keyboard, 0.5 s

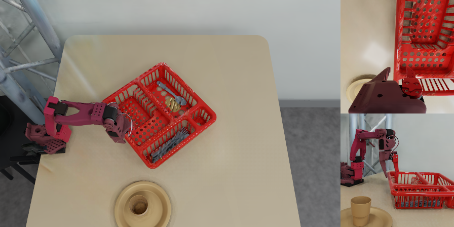R -132 814 323, 11 99 -3, 74 -6 67, 30. Camera 912, -1 90 44, 100 1 0

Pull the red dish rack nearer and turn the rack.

> a10 f3 w14 i1 e2 j3
